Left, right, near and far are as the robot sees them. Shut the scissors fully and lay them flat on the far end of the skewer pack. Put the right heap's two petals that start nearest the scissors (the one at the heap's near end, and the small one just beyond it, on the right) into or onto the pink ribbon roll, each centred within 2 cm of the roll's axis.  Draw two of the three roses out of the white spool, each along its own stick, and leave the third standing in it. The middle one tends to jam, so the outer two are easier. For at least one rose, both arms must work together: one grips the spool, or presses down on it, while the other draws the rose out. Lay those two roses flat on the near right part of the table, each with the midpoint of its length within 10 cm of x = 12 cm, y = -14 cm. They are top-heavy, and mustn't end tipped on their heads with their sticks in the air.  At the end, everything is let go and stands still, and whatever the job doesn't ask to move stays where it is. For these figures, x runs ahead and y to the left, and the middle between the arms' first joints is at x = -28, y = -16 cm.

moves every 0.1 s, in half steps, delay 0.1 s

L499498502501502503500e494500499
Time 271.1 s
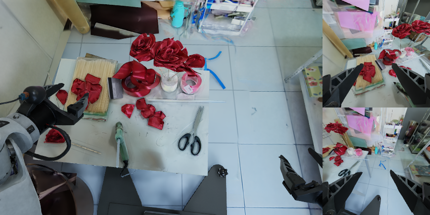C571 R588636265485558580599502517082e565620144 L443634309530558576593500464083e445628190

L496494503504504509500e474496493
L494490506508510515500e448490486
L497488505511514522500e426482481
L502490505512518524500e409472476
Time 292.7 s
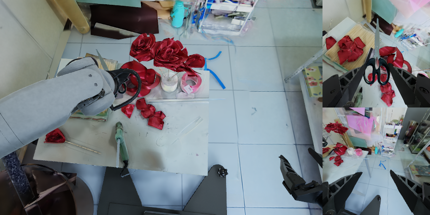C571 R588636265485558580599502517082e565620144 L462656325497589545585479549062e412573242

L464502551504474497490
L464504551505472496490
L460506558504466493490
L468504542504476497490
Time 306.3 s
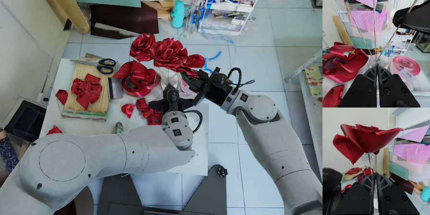C571 R515647331418507556557508582001e578608223 L510671332493544589600500508000e458590252

R505486498 L499510493
R514470496 L499510493
R516456495 L497510494
R515450497 L497510494
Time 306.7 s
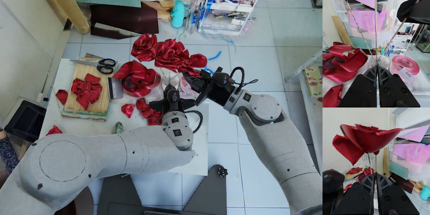C571 R517644330418508556556508582001e581608221 L510671331494544589600500507000e459590252

R508474498 L497510494
R506480497 L497508494
R509476496 L497508494
R511474497 L497508494
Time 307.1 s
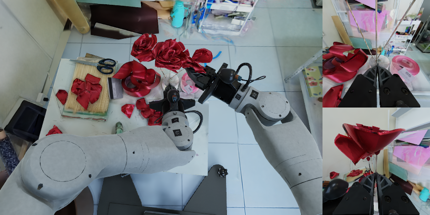C571 R518638330417507556556508582001e585607219 L510671331493544589600500507000e459590252

R506482497 L497508494
R504486497 L497508494
R505488498 L497508494
R505488498 L497508494
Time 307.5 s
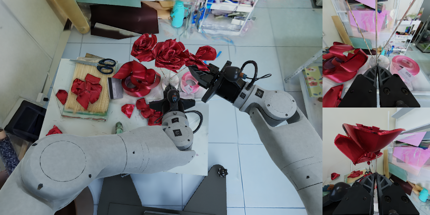C571 R520635329417507556556507582001e588606217 L510671331493544589600500507000e459590252

R505488498 L497508494
R505488498 L497508494
R505490498 L497508494
R505492498 L497508494
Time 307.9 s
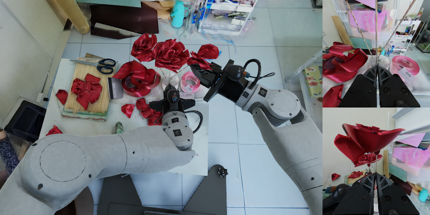C571 R521632329417507556556507582001e589606217 L510671331493544589600500507000e459590252

R503494499 L497508494
L497508494
L497508494
L497508494
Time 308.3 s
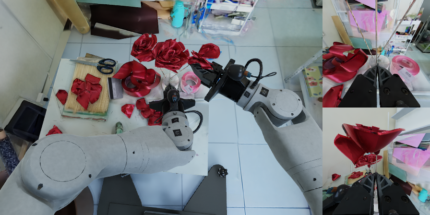C571 R521632329417507556556508582001e590606216 L510671331493544589600500507000e458590252

L497508494
L497508494
L497508494
L497508494
R508486498 L496488498500500500500
R514470494 L497468501
R511476497 L500458487500506496500
R501492498 L502458471500512491500
R509500491493506505499 L489472478497518489500
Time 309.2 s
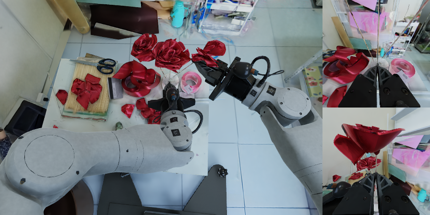C571 R523628328418507556557508582001e593605214 L510666330496544589600498505000e453586253

R518500483485510508499 L480482491496522486500
R518508475477514513499 L470486502496522486500
R510512473474518515499 L470488505496520486500
R500526470473518517499 L470482509498518487528
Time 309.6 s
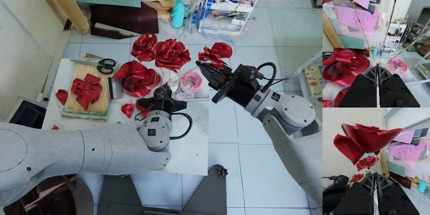C571 R527629325423509563563523574001e596607208 L506662328515546587599489489000e439580254

R495528472473518517499 L471478507500518487528
R490534472473518517499 L471470507503516486520
R489532474473516517499 L472466505504516488500
R486536475470516518499 L474462502506516489500
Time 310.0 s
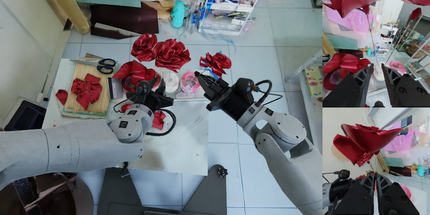C571 R526635320431514571568545557001e597611199 L501658330531543585595479476027e426577250

R485534476473518517499 L473460499507514488500
R484536475473518517499 L472462494507512488500
R484538475471518516499 L471464491507510490500
R485536474471518516499 L471468487507510490500
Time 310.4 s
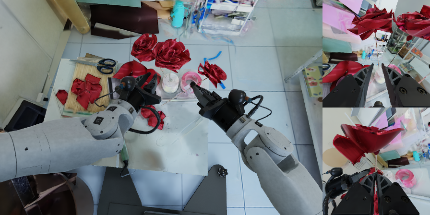C571 R524643316439522576568564536001e595615193 L495650330543536583590473465027e417573246

R486536472471518516499 L472472485507510490500
R487536473471518516499 L470476484506510492500
R487534473471518516499 L475478482506508492500
R489534474472518514499 L478480486506508492500
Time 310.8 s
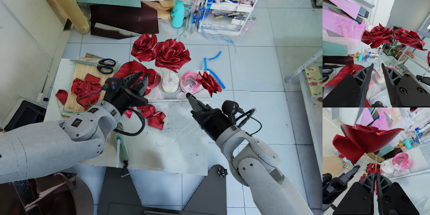C571 R522651310447533578563577510001e591619187 L489645328550529581585470458027e410571241

R490534472472518514499 L483486484506508494500
R490532472469518515499 L485492490506506494500
R489530474469518515499 L489494494503506495500
R491526475470518513499 L494498506502504496500
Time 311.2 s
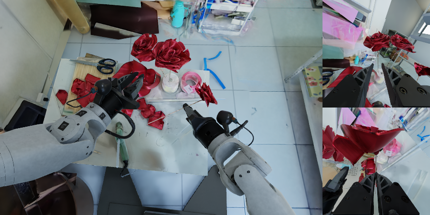C571 R520659304454546576554582484001e586622183 L487642326557523579581468451027e406571238

R492528473470518513499 L499498515503504495500
R493524476471518512499 L504500509
R493524476469518511499
R490518476470518513499
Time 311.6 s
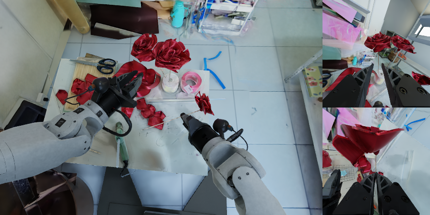C571 R519666298459559569543580458001e580624181 L486642327559521578579466449027e406572238

R490516476470518513499 L499496502
R492514477469518511499
R491512479468518510499
R491510484469518511499
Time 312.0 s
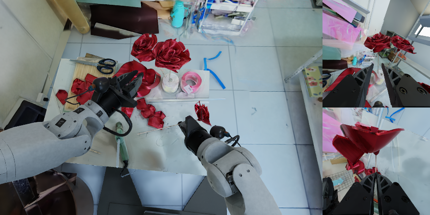C571 R517670292462572558530569434002e574627181 L487642327559521578579466449027e406572238

R492510485470518509499
R494518486468516508499
R492522489469516511499
R497532494475516509499
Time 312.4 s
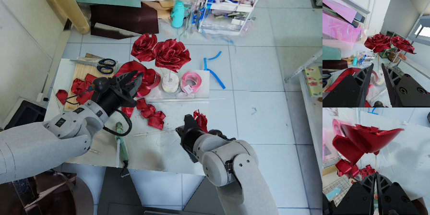C571 R515674288463581545516553417002e568628185 L486642327559521578579466449027e406572238

R497540496481512506499
R499540497487508502499
R500534500492504502499
R499518502497502501517
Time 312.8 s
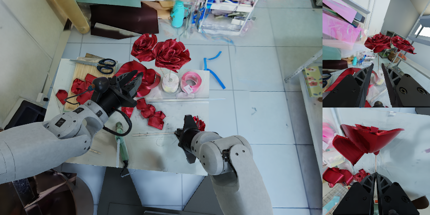C571 R515681287463585537508543410002e564628188 L486641327559521578579466449027e406572238

R501506503500502500517
R498500504502500501512
hold
hold
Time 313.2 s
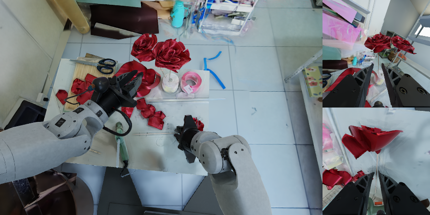C571 R515682287463585537507542410017e564628188 L486641327559521578579466449027e406572238

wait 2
R507488495
R510478490
R511476492
R505486496
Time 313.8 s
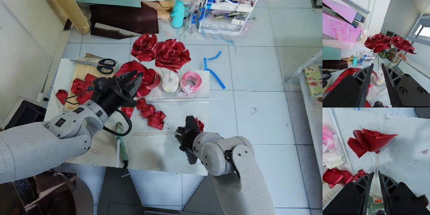C571 R516680286463585537507542410017e565628187 L486641327559521578579466449027e406572238

R505488496
R506488494
R506488497
R505488496e518496501
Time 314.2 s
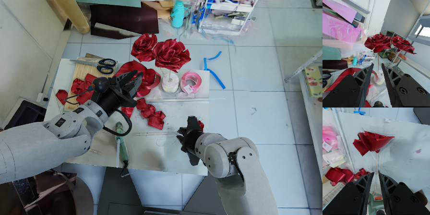C571 R517678285463585537507542410017e566628186 L486641327559521578579466449027e406572238

R505488496e520496501
R505488498
R504488497
R501492498
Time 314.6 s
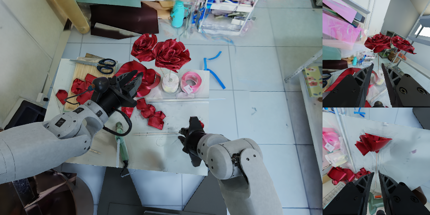C571 R518676284463585537507542410017e569627186 L486641327559521578579466449027e406572238

hold
hold
hold
R502492496504494493500
R504484493507488488500
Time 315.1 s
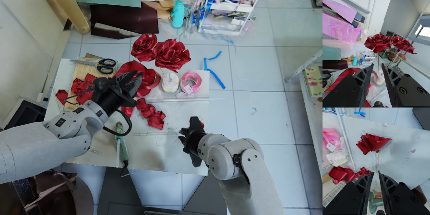C571 R518675284463585537508543410017e569627186 L486641327559521578579466449027e406572238

R495484497509478480540
R486490504511474474540
R477496508513474475540
R473502508511474476521e516488538
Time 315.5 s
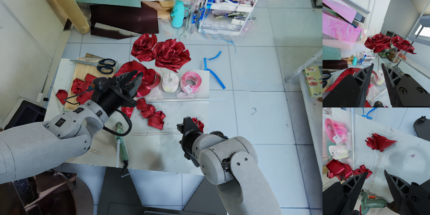C571 R517673284471588538528546416056e571626189 L486641327559521578579466449027e406572238

R475506509510472473509e513486543
R477506513512472473500
R474508511510474473500
R474506511510474473500
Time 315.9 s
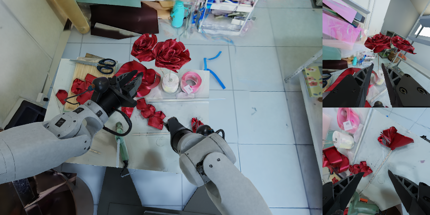C571 R512674286480589540552544427071e572624197 L486641327559521578579466449027e406572238

R476502510510474473500
R477500508508474472500
R476496507508474472500e490484544
R474494506509476471500e488484544
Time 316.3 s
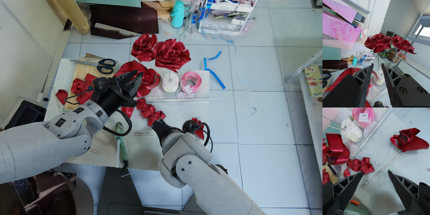C571 R507675287490590543572536441071e569623204 L486641327559521578579466449027e406572238

R475490505509476471500
R471488503508474472500
R473488504509474471500
R471490503509476471500
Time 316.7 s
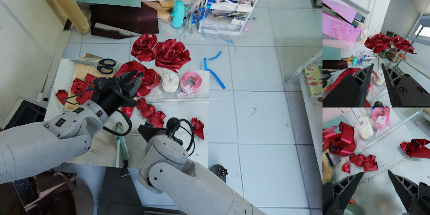C571 R502673288501588548588522458071e566620211 L486641327559521578579466449027e406572238

R472496505508476472500
R477500508507476474500
R487500507505486482500
R495504509503492490500
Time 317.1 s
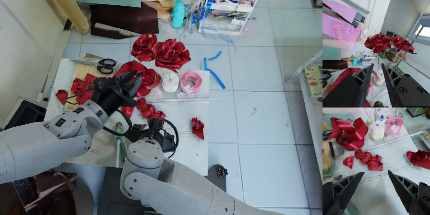C571 R497672289508584553596507473071e561618216 L486641327559521578579466449027e406572238

R499510511504494493500
R500510509503496495500
R496508507502496496500
R497508510502496496500
